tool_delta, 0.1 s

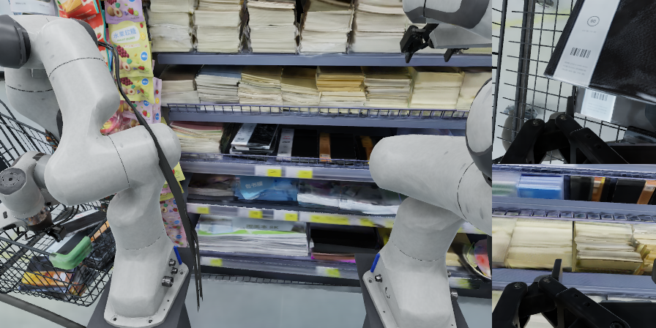R 431 312 845, 6 86 51, -100 2 9, 88. L -689 830 789, -22 92 31, 94 29 -19, 71. Camera 732, -3 58 81, 100 5 0

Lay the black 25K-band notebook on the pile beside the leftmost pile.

R500500500500500500501 L511491501504516496507
